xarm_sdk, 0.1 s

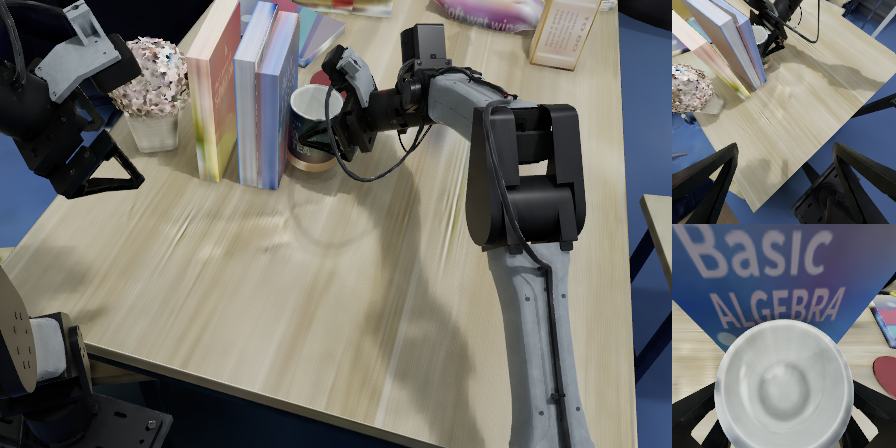R 488 116 87, 0 90 -44, 100 1 2, 79. L 190 253 246, 49 -42 -76, -64 -77 0, 98. Camera -230 -61 696, 66 12 -75, 26 -96 8
right.set_servo_cartesian([488.1, 116.2, 87.1, 177.3, -64.1, 93.2])
right.set_gripper_position(680)
left.set_servo_cartesian([189.9, 253.0, 245.6, 179.7, -40.1, -39.7])
left.set_gripper_position(847)

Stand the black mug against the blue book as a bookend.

right.set_servo_cartesian([469.9, 155.7, 81.7, 182.2, -64.8, 91.2])
right.set_gripper_position(587)
left.set_servo_cartesian([189.9, 253.0, 245.5, 179.6, -40.1, -39.7])
